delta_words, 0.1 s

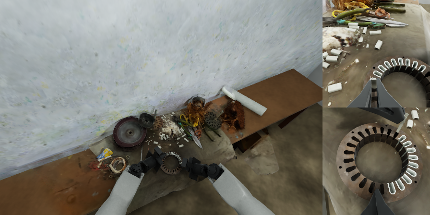R 113 920 267, -67 67 32, 32 -13 94, 0. L 12 895 329, 70 43 57, 64 0 -77, 7. Base. Camera 958, 0 80 60, 100 1 0

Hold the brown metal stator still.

R right 6 down 8 near 4 tipnear 1 cw 1 tipright 1 L down 1 tipaway 0 close 6 B500500500
